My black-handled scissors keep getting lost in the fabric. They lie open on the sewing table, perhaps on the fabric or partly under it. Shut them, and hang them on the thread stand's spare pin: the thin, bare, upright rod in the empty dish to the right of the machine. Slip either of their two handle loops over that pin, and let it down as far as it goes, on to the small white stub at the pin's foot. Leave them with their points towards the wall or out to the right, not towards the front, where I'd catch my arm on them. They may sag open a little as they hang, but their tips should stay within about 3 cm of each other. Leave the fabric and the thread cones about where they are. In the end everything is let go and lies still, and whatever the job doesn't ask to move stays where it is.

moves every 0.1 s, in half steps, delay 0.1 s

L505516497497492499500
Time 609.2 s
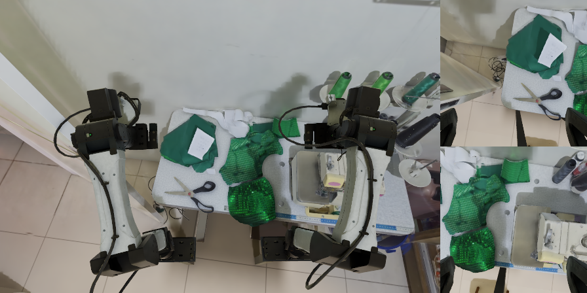C562 R573660345503589545600497501098 L439657344500587549600499502098

L512534493495486498500
L527576487487466498500
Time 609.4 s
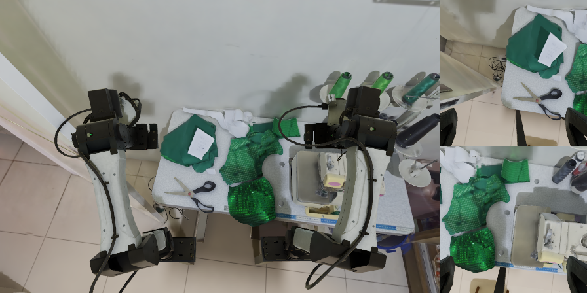C562 R573660345503589545600497501098 L440659344500588548600499503098

L536604482486448499500
L539626480483432498500
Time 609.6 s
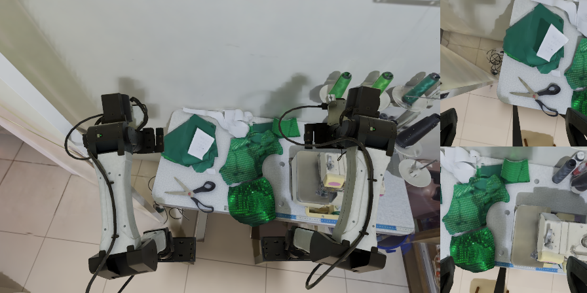C562 R573660345503589545600497501098 L444666342499590543600498508098

L534632483485420497500
L529634486488412495500
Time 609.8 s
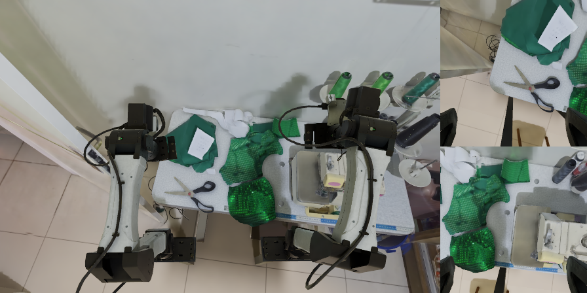C562 R573660345503589545600497501098 L449678339494594534598499519098

L532636487489408492500
L537640489490408490500
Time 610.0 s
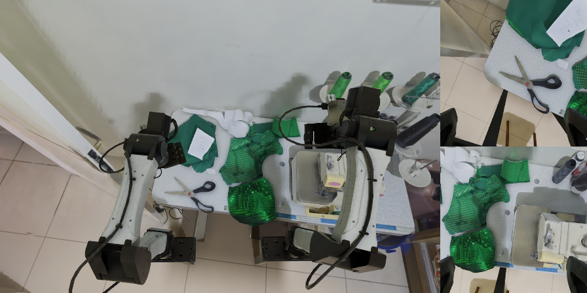C562 R573660345503589545600497501098 L453690337490596526593500537098

L543644490489408488500
L546644488492410486495
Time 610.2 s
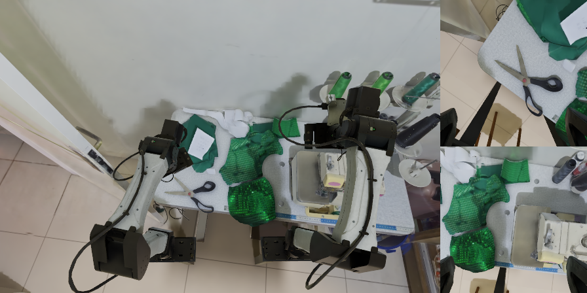C562 R573660345503589545600497501098 L457702335487598518584501554098

L549644489493410483495
L555644488496412480500
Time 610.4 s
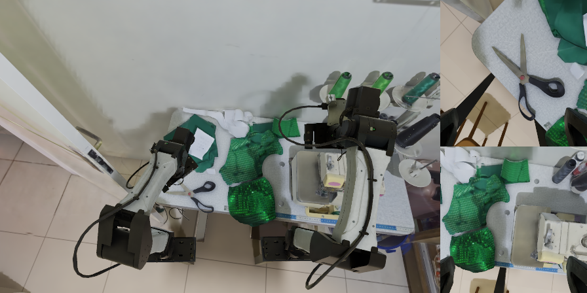C562 R573660345503589545600497501098 L460714333487599510571502570095

L559646488496414477500
L556632490498422476500
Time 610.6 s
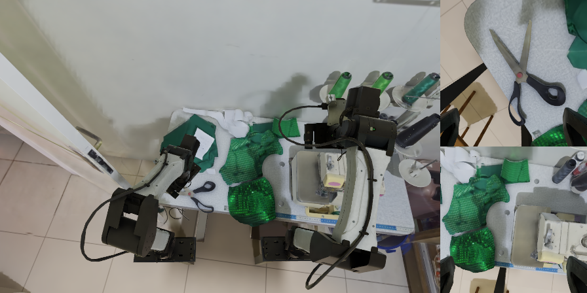C562 R573660345503589545600497501098 L464726332489599504556503583094

L554616495501428477500
L543580504505444481500
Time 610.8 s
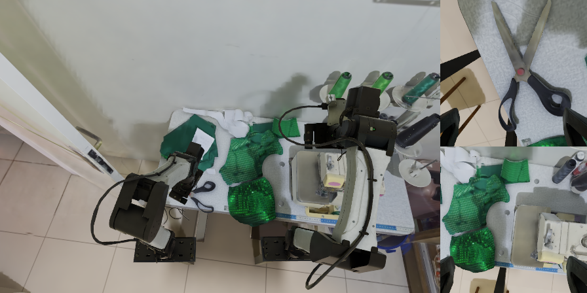C562 R573660345503589545600497501098 L468738330493600500541503591094

L534554504506458485500
L521528504504474491500
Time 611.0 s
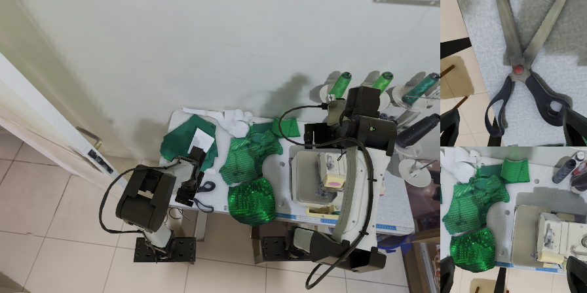C562 R573660345503589545600497501098 L471744330497600501529500596094

L511514499500484496500
L501510490495490498500
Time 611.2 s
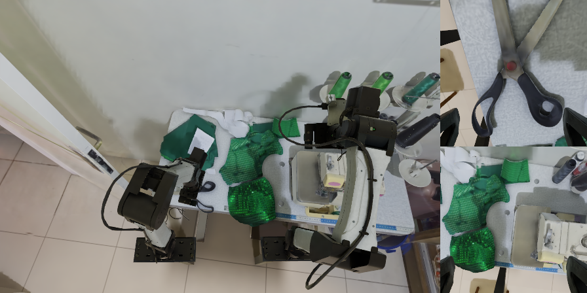C562 R573660345503589545600497501098 L473746332500600504523496597094

L497508483491494500500
L496508480492496502500
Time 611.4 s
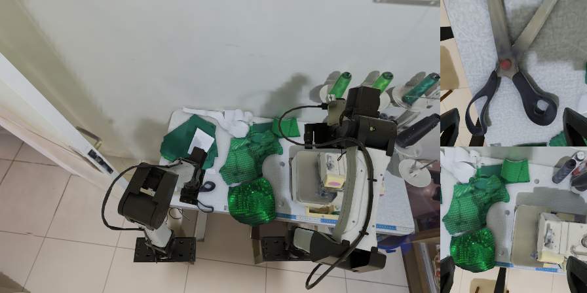C562 R573660345503589545600497501098 L474746333501600505521495598094

L494508481490496503500
L494506481492498502500
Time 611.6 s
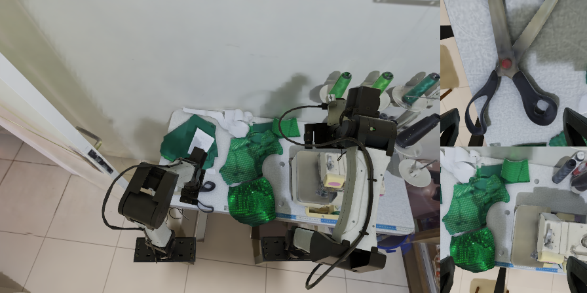C562 R573660345503589545600497501098 L474746333502600505520495598094

L495504482492500502500
L495502487
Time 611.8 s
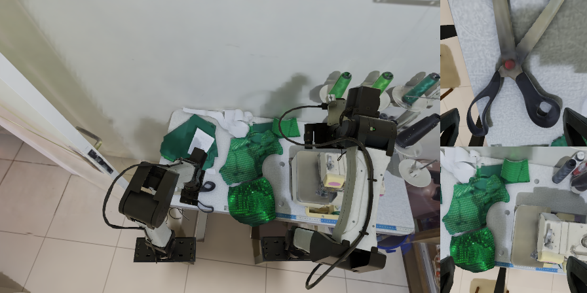C562 R573660345503589545600497501098 L473746332501600503520497598094

L497500490
L497500495
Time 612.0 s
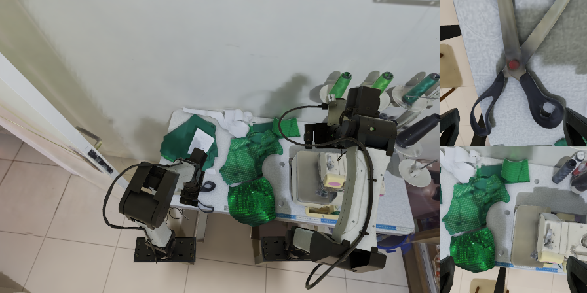C562 R573660345503589545600497501098 L473747331501600502520498598094

hold
hold
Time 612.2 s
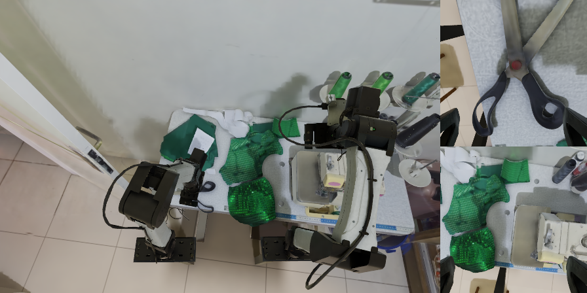C562 R573660345503589545600497501098 L473747330501600501520499598094

hold
hold
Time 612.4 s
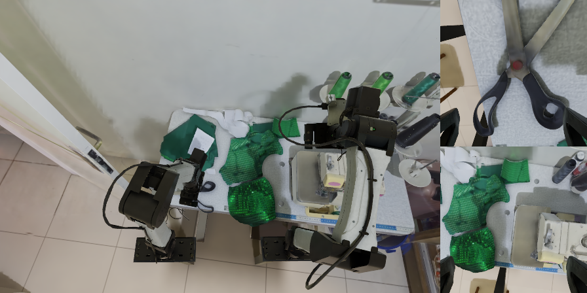C562 R573660345503589545600497501098 L473747330501600501520499598094

L503514505
L503530510
L505546513502498499500
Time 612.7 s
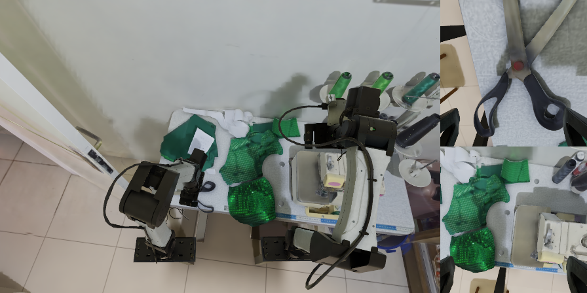C562 R573660345503589545600497501098 L473748330500600500520500598094

L508554518506498499500
L509550520508498498500
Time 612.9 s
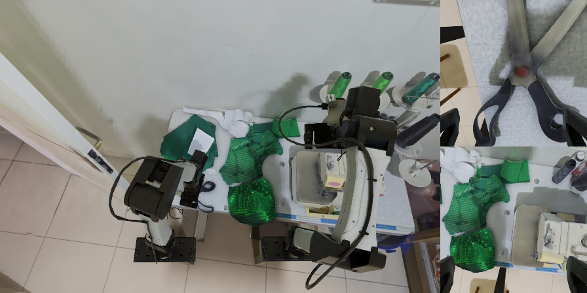C562 R573660345503589545600497501098 L472752329499600497520503598094

L508546523510498497500
L509532525511498496500
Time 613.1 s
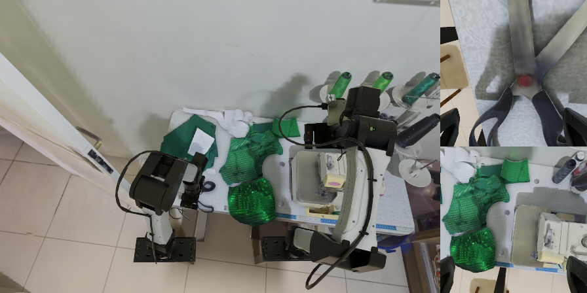C562 R573660345503589545600497501098 L472756329499600497520504598094

L508522523511498496500
L507510521510498497500
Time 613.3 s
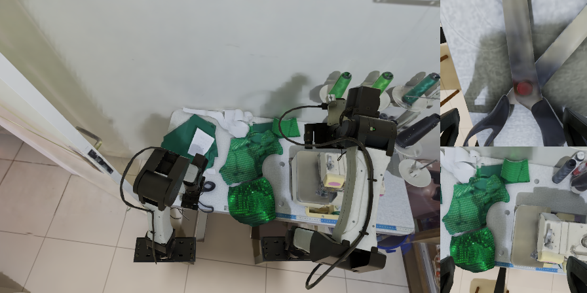C562 R573660345503589545600497501098 L473759329499600497520503598094

L507504517508498498500
L505502513506498499500
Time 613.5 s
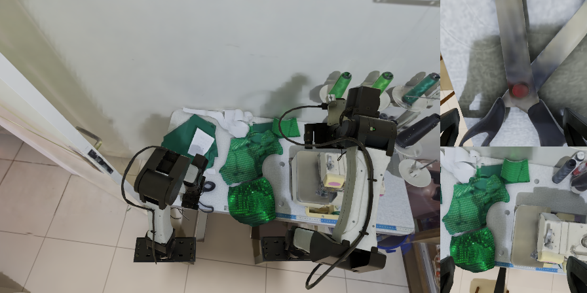C562 R573660345503589545600497501098 L473760330500600499520501598094

L504500511
L504500511504498500476
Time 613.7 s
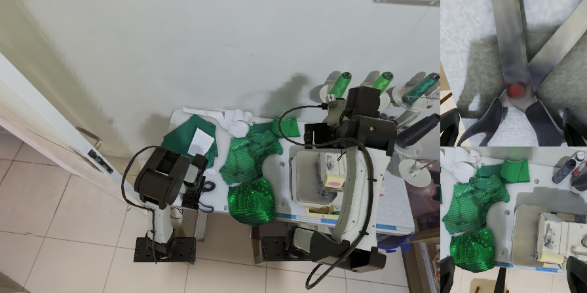C562 R573660345503589545600497501098 L473760331500600499519501598094

L506500510504500500476
L506500510504500500468
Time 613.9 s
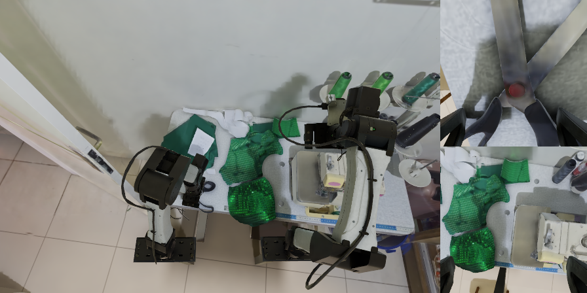C562 R573660345503589545600497501098 L473760331500600500519500598077

L507500508503500501480
L505500509502500499472
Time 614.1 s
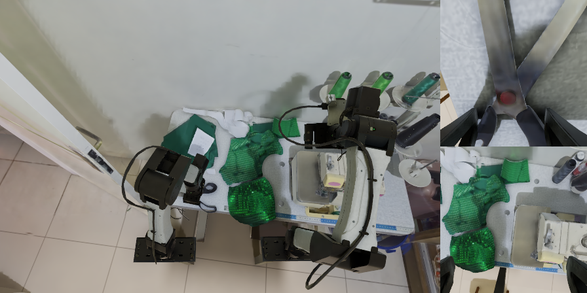C562 R573660345503589545600497501098 L474760331500600500519500598056

L505500509502500499483
L504498511502500499481
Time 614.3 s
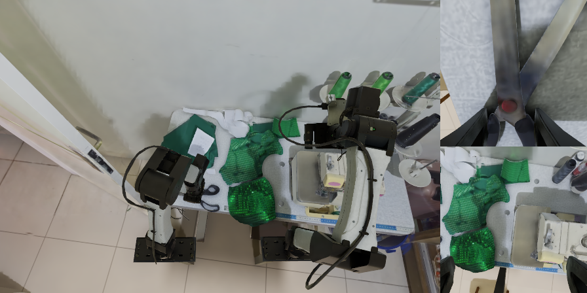C562 R573660345503589545600497501098 L474760331500600500519500598039

L506498510502500499490
L506498510502500499494
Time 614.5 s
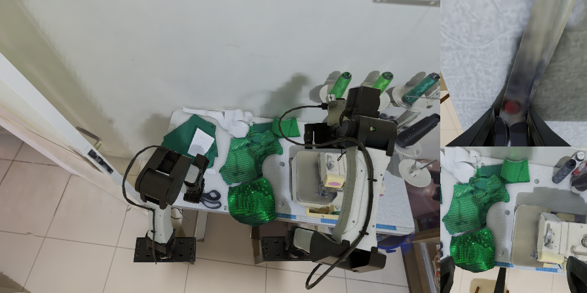C562 R573660345503589545600497501098 L474760331500600500519500598029

L503498510
L503498510
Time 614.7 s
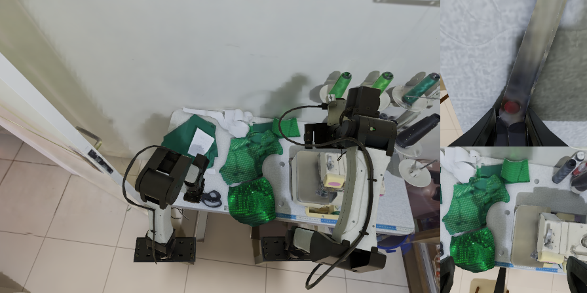C562 R573660345503589545600497501098 L474760331500600500519500598028

L502498508
L502498503503500501506
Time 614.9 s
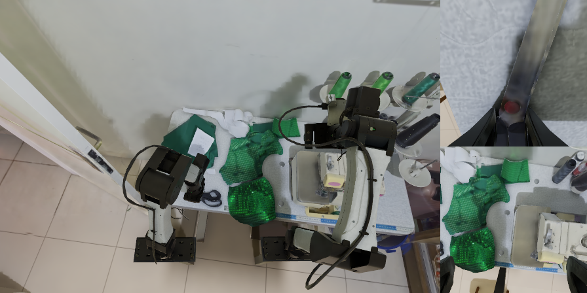C562 R573660345503589545600497501098 L474760332500600500519499598028

hold
hold
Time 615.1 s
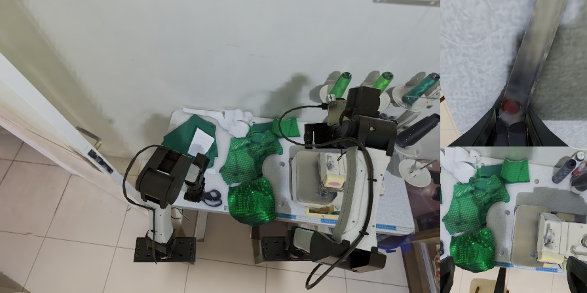C562 R573660345503589545600497501098 L474760332500600501519499598028

hold
hold
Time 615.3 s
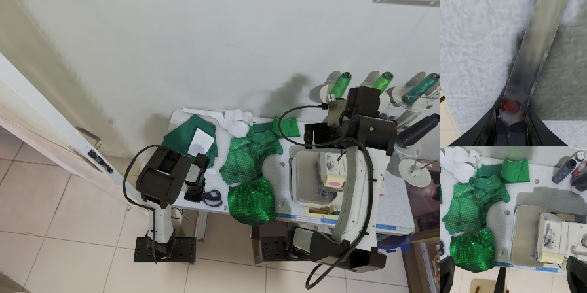C562 R573660345503589545600497501098 L475760332500600501519499598028

hold
L501500502502500499519
L504500500500500500519
